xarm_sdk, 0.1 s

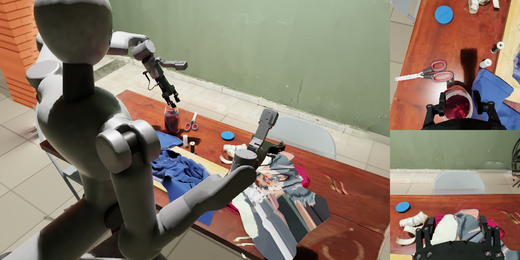R 461 -325 239, 92 26 -30, 27 -96 -1, 70. L 484 177 168, 24 -46 -86, -88 -48 1, 45. Camera -295 -740 891, 57 57 -59, 71 -70 0
right.set_servo_cartesian([460.7, -325.4, 238.9, -178.2, -72.6, 13.9])
right.set_gripper_position(850)
left.set_servo_cartesian([484.4, 177.2, 167.7, 179.2, -31.1, -61.0])
left.set_gripper_position(546)

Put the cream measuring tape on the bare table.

left.set_servo_cartesian([500.1, 117.4, 153.5, 179.0, -32.2, -64.5])
left.set_gripper_position(557)
